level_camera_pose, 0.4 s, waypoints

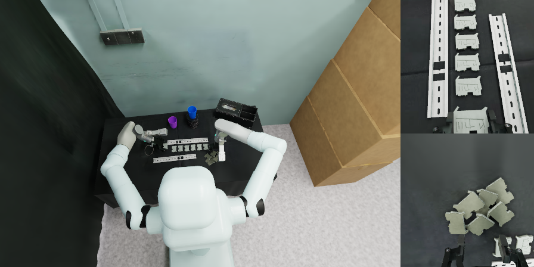R 71 1254 632, -13 99 -4, -99 -13 -6, 46. L -272 1276 680, 57 82 4, 7 0 -100, 47. Camera 1336, -2 85 52, 100 2 0
R518814408487599496401487494046 L432819420557582504507500400047

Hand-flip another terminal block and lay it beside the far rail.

R529817409473596490406472483047 L432819420557582504507500400036
